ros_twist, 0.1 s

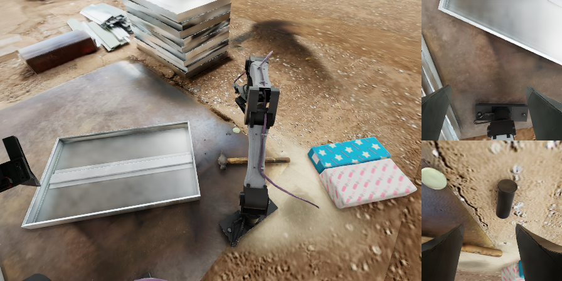R 333 -526 70, -6 3 -100, -9 -100 -2, 61. L 274 271 316, 47 1 -88, 0 -100 -1, 87. Camera -115 9 714, 53 -35 -78, -55 -84 0

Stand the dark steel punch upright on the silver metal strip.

right_twist: {linear: {x: -0.005, y: 0.006, z: -0.005}, angular: {x: 0.05, y: 0.05, z: -0.01}}
right_gripper: {position: 0.062}
left_twist: {linear: {x: 0.000, y: 0.000, z: 0.000}, angular: {x: 0.00, y: 0.00, z: 0.00}}
left_gripper: {position: 0.087}
